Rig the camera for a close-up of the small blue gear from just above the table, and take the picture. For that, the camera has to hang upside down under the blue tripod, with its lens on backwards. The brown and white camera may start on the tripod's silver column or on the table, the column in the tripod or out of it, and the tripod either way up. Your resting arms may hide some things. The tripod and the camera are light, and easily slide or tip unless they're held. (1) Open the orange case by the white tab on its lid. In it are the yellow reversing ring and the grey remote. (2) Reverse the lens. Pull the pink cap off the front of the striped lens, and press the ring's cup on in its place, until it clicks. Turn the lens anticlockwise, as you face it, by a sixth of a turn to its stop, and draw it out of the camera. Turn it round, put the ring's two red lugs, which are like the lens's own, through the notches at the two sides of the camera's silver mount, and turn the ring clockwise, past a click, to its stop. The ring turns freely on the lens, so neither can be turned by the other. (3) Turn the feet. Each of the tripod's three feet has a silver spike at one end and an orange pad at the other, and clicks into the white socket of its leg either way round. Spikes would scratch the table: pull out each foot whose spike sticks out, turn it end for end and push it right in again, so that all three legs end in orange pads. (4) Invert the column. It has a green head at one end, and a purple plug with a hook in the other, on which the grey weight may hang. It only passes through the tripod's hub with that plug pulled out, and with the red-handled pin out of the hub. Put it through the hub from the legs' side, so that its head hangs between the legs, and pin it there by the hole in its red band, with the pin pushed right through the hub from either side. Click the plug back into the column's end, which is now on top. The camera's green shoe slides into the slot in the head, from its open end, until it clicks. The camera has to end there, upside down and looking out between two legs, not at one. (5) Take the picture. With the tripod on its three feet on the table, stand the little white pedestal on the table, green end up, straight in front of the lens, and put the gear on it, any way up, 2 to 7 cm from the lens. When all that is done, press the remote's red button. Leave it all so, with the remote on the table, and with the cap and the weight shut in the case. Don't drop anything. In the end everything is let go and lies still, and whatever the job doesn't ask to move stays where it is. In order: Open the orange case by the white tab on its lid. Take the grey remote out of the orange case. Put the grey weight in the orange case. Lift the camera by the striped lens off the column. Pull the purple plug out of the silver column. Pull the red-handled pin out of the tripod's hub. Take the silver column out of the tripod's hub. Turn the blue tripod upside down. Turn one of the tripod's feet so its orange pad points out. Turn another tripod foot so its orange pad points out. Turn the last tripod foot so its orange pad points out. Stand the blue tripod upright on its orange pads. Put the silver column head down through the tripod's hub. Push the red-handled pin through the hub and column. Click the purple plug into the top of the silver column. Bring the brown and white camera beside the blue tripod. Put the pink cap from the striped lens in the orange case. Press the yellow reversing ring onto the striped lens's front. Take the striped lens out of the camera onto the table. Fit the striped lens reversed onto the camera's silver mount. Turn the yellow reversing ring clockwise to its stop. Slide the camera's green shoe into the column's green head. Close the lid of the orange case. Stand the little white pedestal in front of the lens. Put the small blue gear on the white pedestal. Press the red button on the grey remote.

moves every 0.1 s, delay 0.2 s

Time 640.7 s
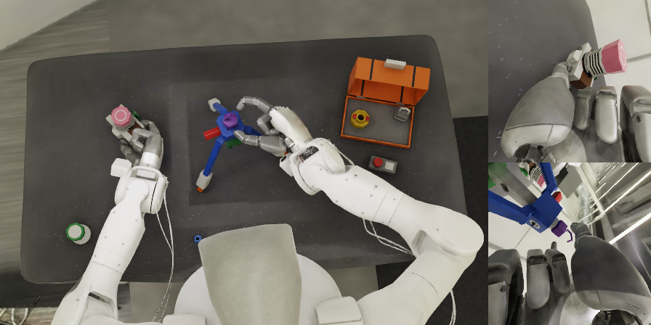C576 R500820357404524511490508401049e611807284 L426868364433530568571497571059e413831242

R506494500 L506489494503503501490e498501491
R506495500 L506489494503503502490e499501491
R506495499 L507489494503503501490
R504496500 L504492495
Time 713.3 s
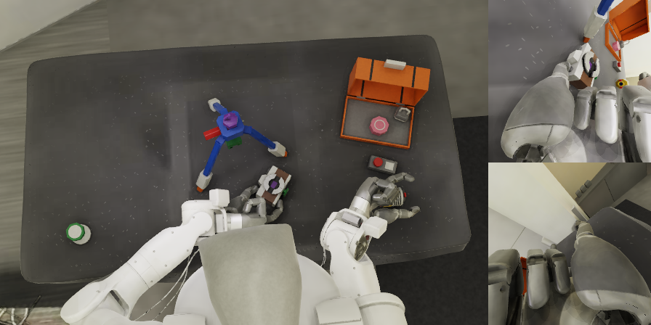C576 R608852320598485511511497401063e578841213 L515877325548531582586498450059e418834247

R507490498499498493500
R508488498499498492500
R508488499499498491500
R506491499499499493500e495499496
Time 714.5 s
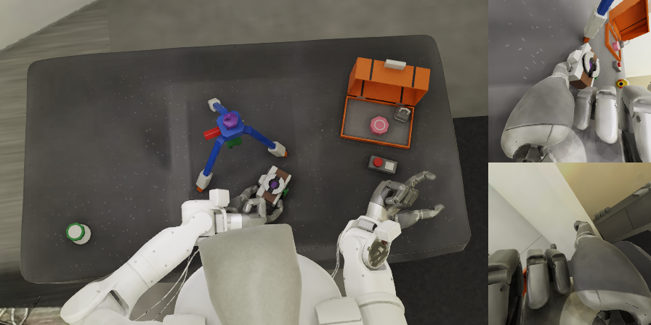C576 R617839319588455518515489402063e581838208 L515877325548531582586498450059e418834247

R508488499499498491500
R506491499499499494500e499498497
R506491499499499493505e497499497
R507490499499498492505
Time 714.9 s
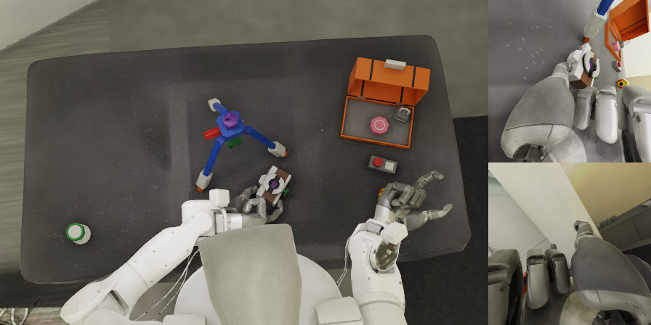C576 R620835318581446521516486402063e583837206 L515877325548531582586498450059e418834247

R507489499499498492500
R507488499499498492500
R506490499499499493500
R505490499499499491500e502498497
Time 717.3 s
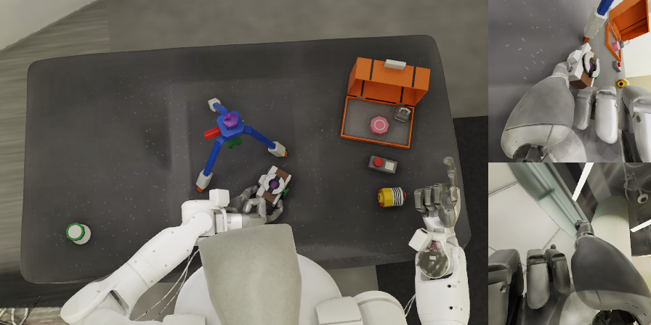C576 R613814323459419542494456410066e607822205 L515877325548531582586498450059e418834247

R494505500497497481500
R494509499497497481500
R494509498497497482500
R495510498497497482500
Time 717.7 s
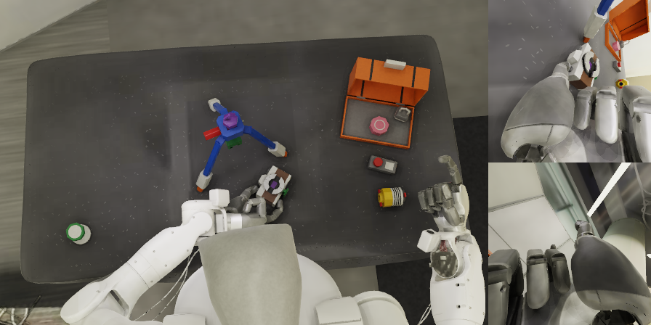C576 R610816323436436542486455412066e611817205 L515877325548531582586498450059e418834247

R495511498497497481500
R495510498497497481500
R495510498497497482500
R495511498497497482500
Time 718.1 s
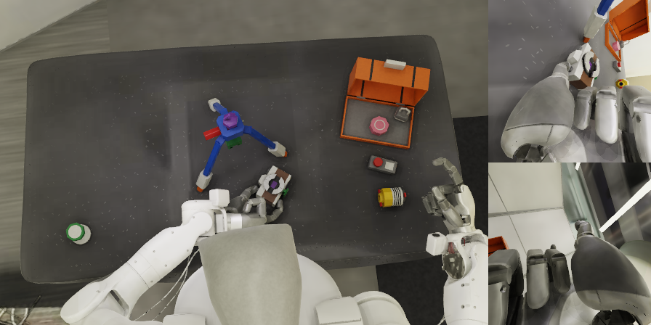C576 R608821322419458541478457413066e615814205 L515877325548531582586498450059e418834247

R495511498497497481500
R495510498497497481500
R494510498497497482500
R494511498497497482500
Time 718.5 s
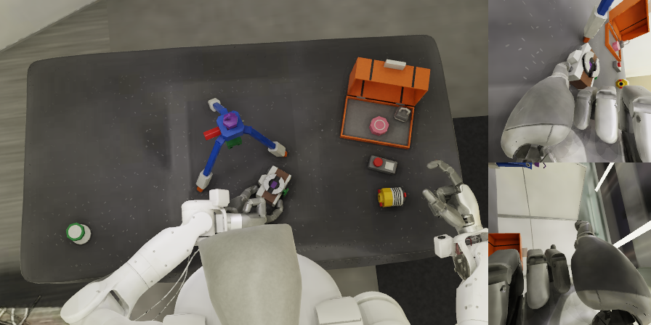C576 R606825322409484539470460413067e617809205 L515877325548531582586498450059e418834247

R495511498497497482500
R495511499497497482500
R497512499498495483500
R498513500499494484500e504499506
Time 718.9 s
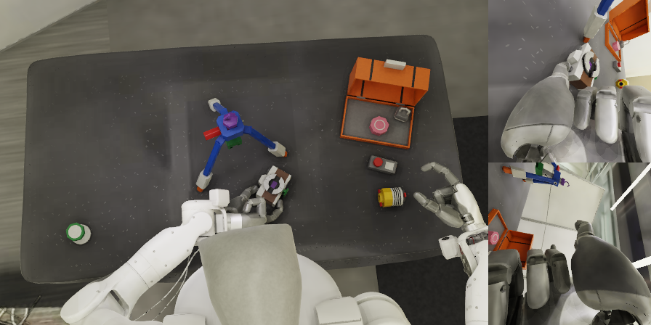C576 R604830321407511535463465414067e619806205 L515877325548531582586498450059e418834247

R499509500500496490500e501502504
R501509501501495492500
R501513501501493490500
R500513501500493490500
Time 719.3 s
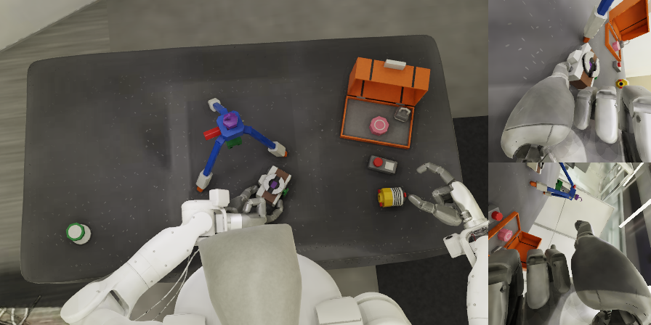C576 R604835321408528528464472411067e621804207 L515877325548531582586498450059e418834247

R501513501500493490500
R502513501501493490500
R502513502501493490500e504502511
R500508501501495494500e500505506
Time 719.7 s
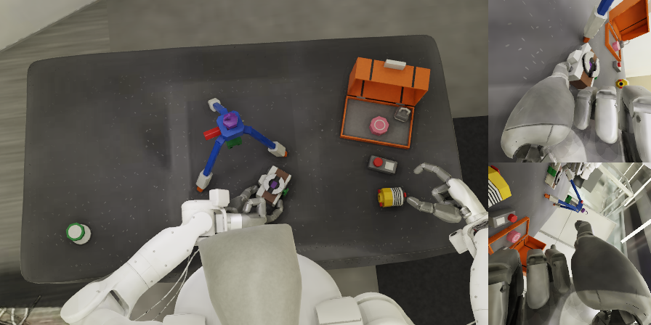C576 R604840321411542519470478407067e624803212 L515877325548531582586498450059e418834247

R500507501501495494500
R502512501501494491500
R502513502501493490500
R501508501500495494500
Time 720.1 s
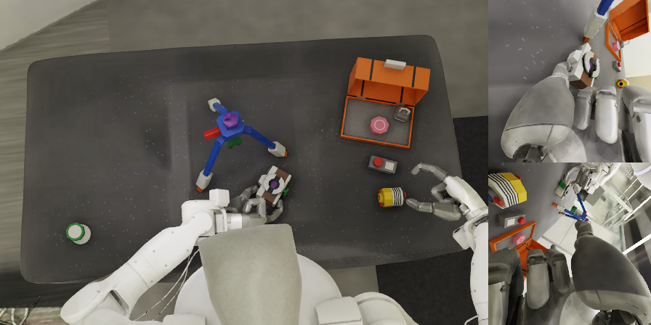C576 R605845322415552512475482405067e626803215 L515877325548531582586498450059e418834247

R500508501500495494500
R501512501501494491500e502501508
R502513501501493490500e503501509
R501507501501496494500
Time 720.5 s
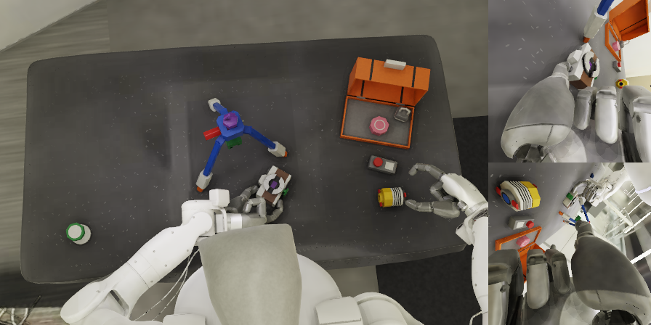C576 R606850322422562505482485403067e628801219 L515877325548531582586498450059e418834247

R501507501501495494500
R501512501501493491500
R501514502501493490500
R501508501500496494500
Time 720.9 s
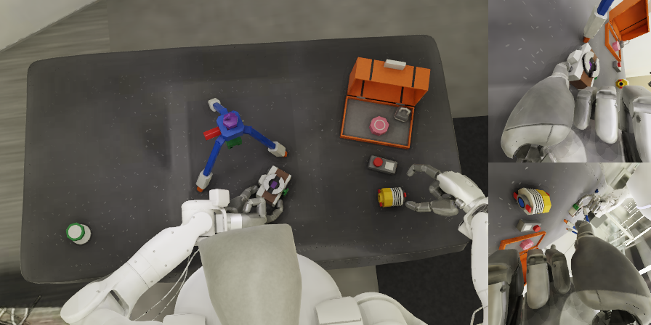C576 R606854323429570500488488401067e629800222 L515877325548531582586498450059e418834247

R501507501500496494500
R501510501501494492500
R501511501501494492500
R501509501501495493500
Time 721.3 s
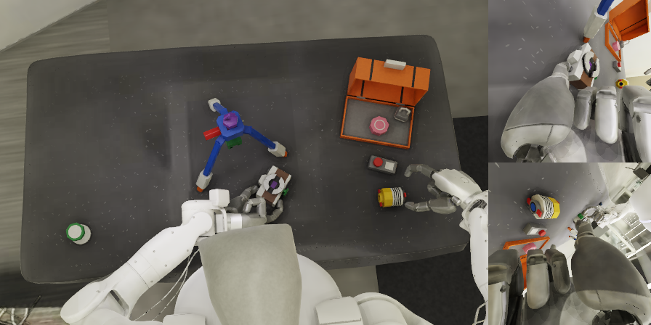C576 R607858323437578496495490401067e631798226 L515877325548531582586498450059e418834247

R501508500500495494500
R501508500500495494500
R501507501501496494500
R501506501501497495500
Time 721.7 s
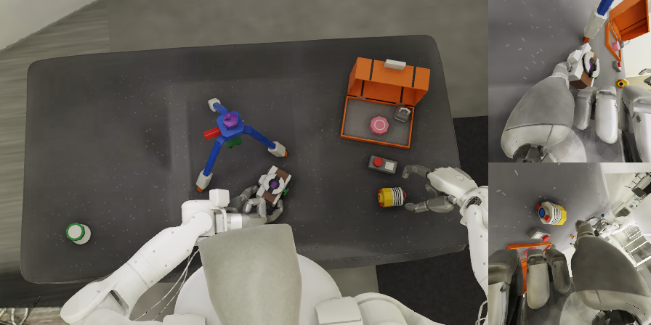C576 R607862323446583492501491400067e632795229 L515877325548531582586498450059e418834247

R500506501500497496500e503491508
R500506500500497496500e503490509
R501505500500497497500
R501504500500498497500
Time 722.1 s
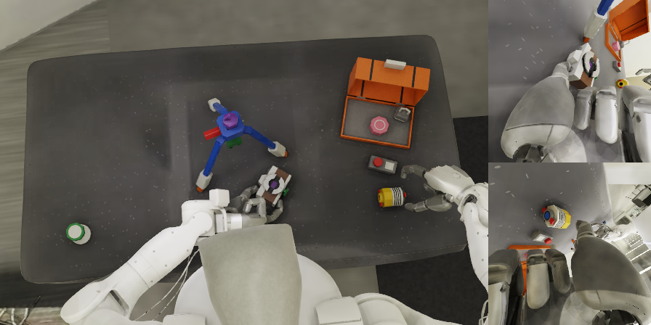C576 R608864324451587490505492400067e633793232 L515877325548531582586498450059e418834247

R500504500500498497500
R500504500500498497500
R500504500500498497500
R500504500500498497500
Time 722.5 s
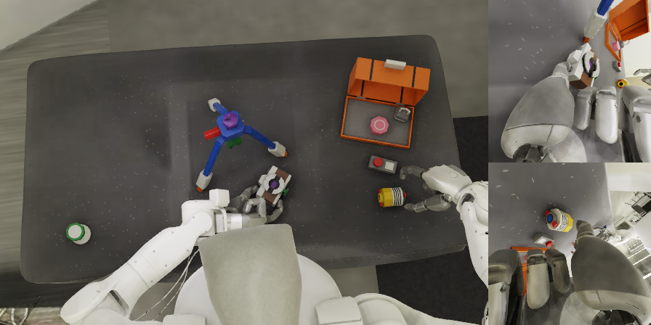C576 R608866324455589489507492401067e633791234 L515877325548531582586498450059e418834247

R500504500500498498500
R501504500501498498500
R501503500501498497500
R500503500500498497500e502492507
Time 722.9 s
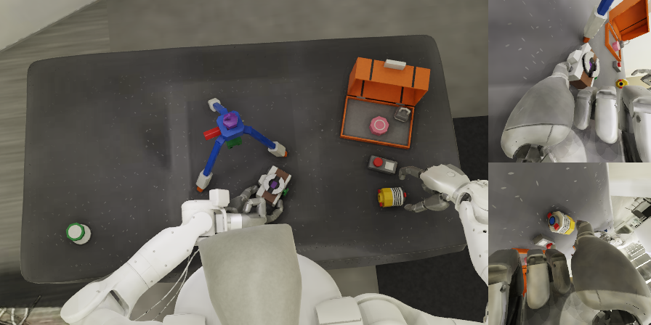C576 R608867324459590489510492401067e634790236 L515877325548531582586498450059e418834247

R500504500500498497500e502491508
R500505500500498497500
R500504500500498498500
hold
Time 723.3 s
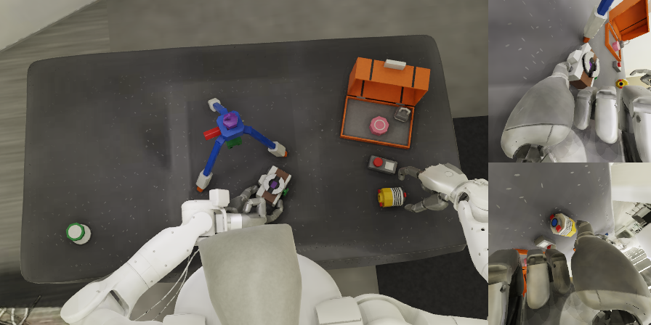C576 R608869324463592488512492401067e634788237 L515877325548531582586498450059e418834247

hold
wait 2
R499503499
R498507499
R497508499
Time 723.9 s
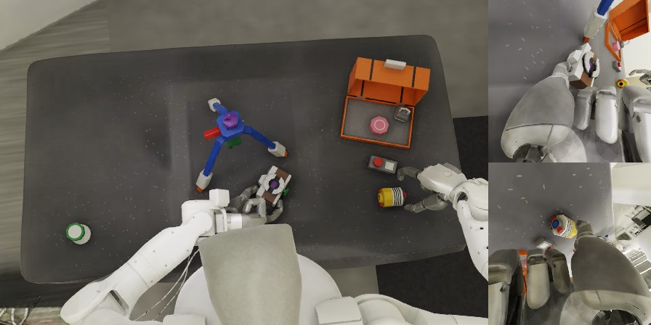C576 R608870324464592487513492401067e634787239 L515877325548531582586498450059e418834247

R497507499
R498506500
R498505500
R498505500
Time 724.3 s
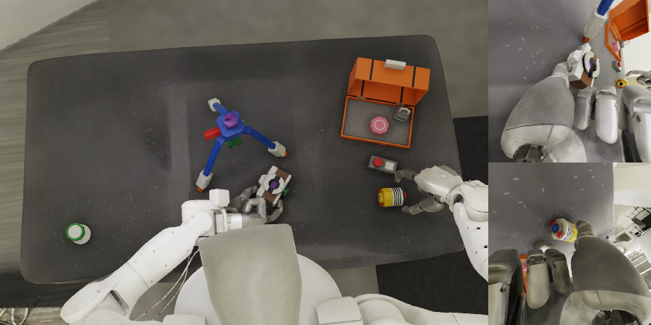C576 R607873323464592487513492401067e634787240 L515877325548531582586498450059e418834247

R498505499
R499504499499500499500
R499503500
R499502500
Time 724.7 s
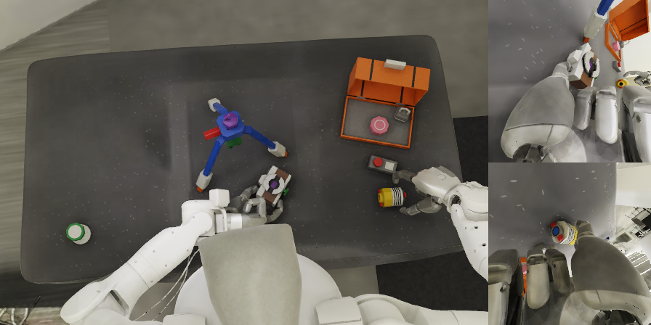C576 R606875323465593487513491401067e634786242 L515877325548531582586498450059e418834247

R499502500
R499503500
R499503500
R499503500
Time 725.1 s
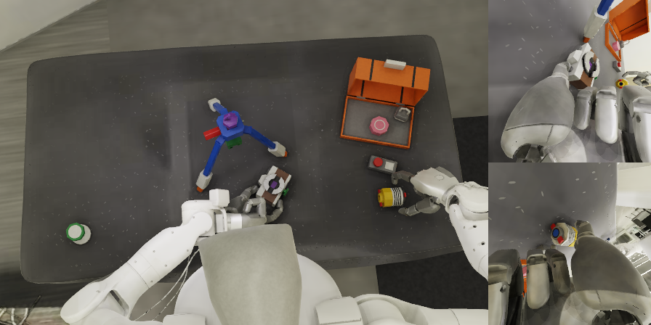C576 R606876323465593486513491401067e635785244 L515877325548531582586498450059e418834247

R499503500
R499503500
R499503500
R499503500
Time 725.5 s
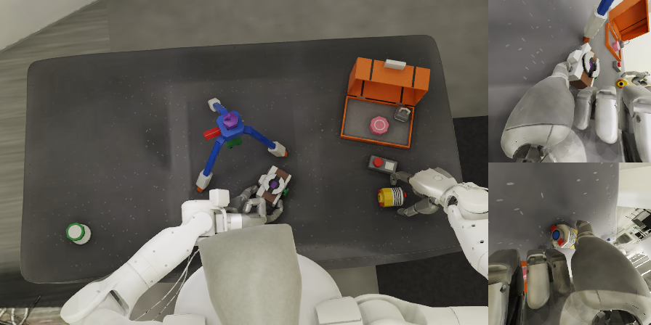C576 R605878323465593486513491401067e634784246 L515877325548531582586498450059e418834247

R499503500
R499503500
R499502499500500500464
R500500499500500500464
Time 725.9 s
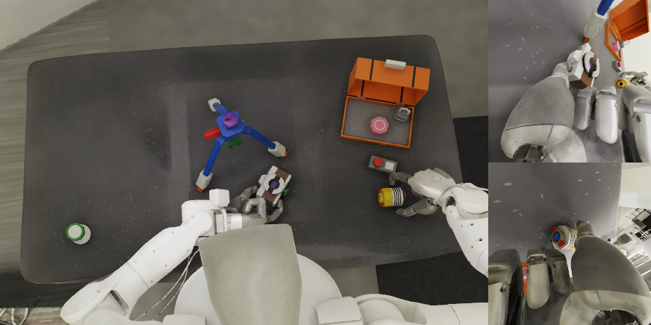C576 R605879323465593487513491401067e634783247 L515877325548531582586498450059e418834247

R500500500500500500485
R500500500500500500490
R500500500500500500490
R500500500500500500490
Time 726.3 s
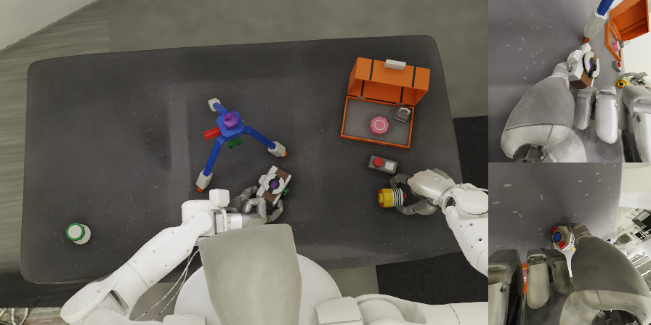C576 R605879323465593487513491401044e634783247 L515877325548531582586498450059e418834247

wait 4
R500494500
R499488500
R499486500500501502490
R499486499
R499489499
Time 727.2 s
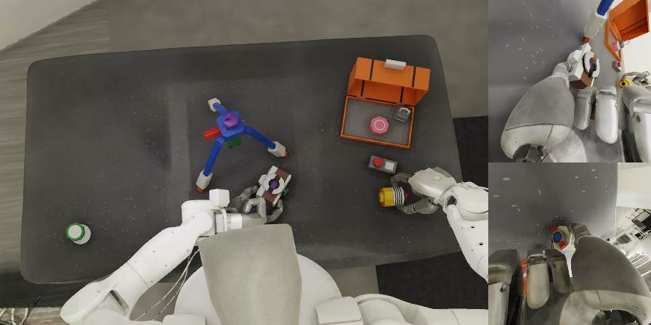C576 R605875323464592487513491401044e634786242 L515877325548531582586498450059e418834247

R496491499499505505490
R492490499498508510490
R494492499498506508490
R493493499498507510490
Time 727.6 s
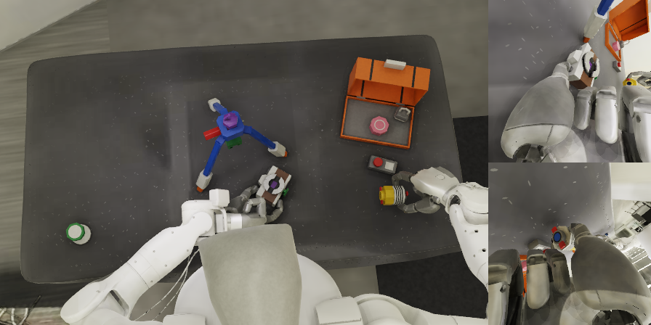C576 R603870322456589488508490401044e634789236 L515877325548531582586498450059e418834247

R490492499497509513490
R493495499498506509490
R493495499498507509490
R490492499497510512490
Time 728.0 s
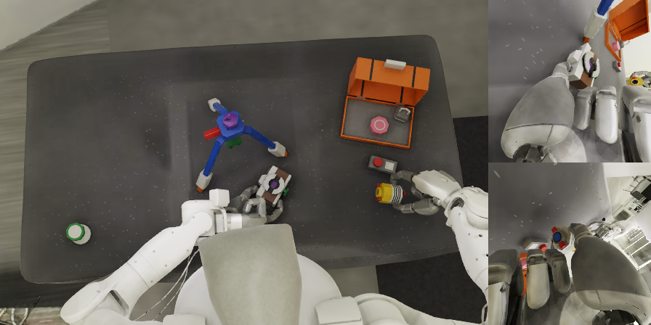C576 R600867322443582490500487401044e633792233 L515877325548531582586498450059e418834247

R493494499498507509490
R494494499498506509490
R491492498497509512490
R493495499498507509490
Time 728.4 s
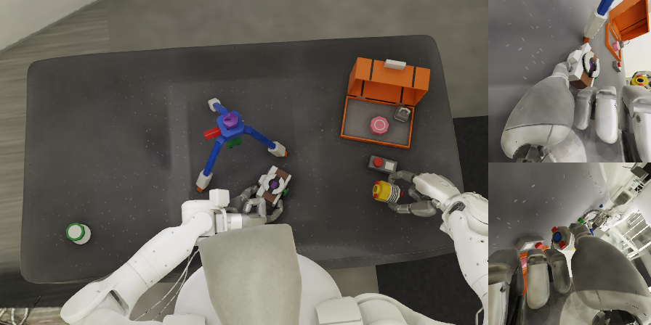C576 R597865322431572494491483402044e632794229 L515877325548531582586498450059e418834247

R493495499498507509490
R490492499498509512490
R493495499498506509490
R493495499498507509490
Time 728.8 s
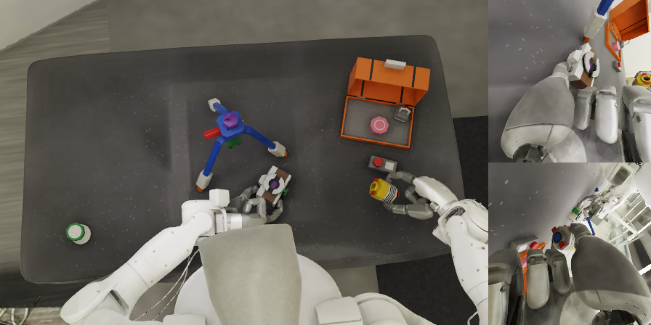C576 R593862321420560501482478404044e630798225 L515877325548531582586498450059e418834247

R490492499497510513490e490515483
R493494499498507509490e491513487
R493494499498506509490
R491492499498509513490
